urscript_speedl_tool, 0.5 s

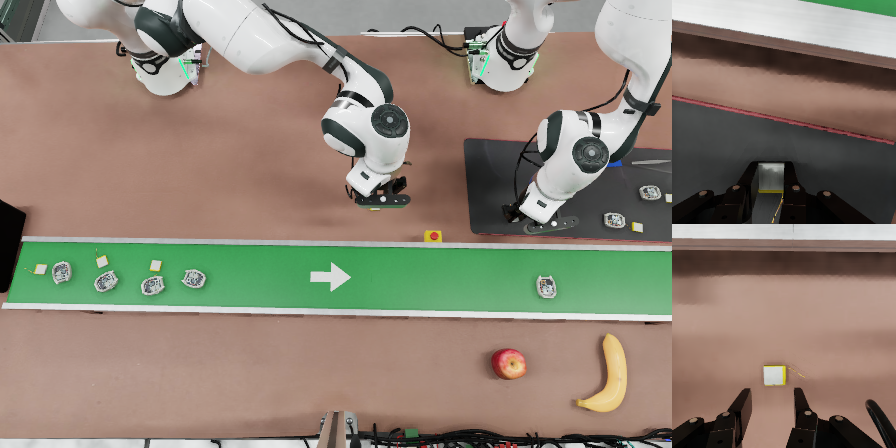R 91 980 425, 0 100 0, -100 0 -2, 40. L 475 1038 385, 1 100 2, -99 1 -15, 24. Camera 1055, -1 94 33, 100 2 0

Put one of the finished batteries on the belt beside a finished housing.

speedl(in_tool([0.000, 0.000, 0.000, 0.00, 0.00, 0.00]), a=5) # right
rq_move(141) # right
speedl(in_tool([0.059, 0.003, -0.143, -0.01, 0.00, 0.09]), a=5) # left
rq_move(255) # left
